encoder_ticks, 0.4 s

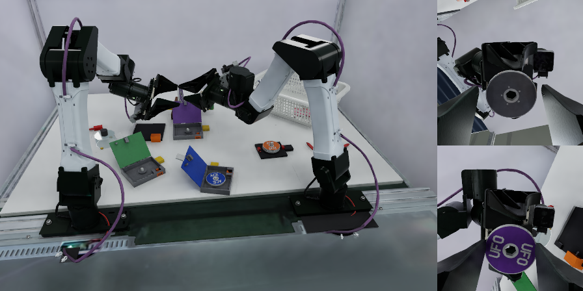R joints 38 109 47 67 -10 66, 368 51 179, 67 73 7, 35 -23 -91, 55. L joints -9 109 73 -27 61 -95, 368 83 159, 7 -90 -43, 93 -10 36, 72. Camera -575 52 607, 82 -9 -56, -11 -99 0
2479,3288,2580,2813,1936,2800,55,1945,3283,2878,1736,2746,966,72

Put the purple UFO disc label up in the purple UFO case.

2494,3194,2597,2584,1985,2747,14,1998,3292,2917,1602,2769,1071,73
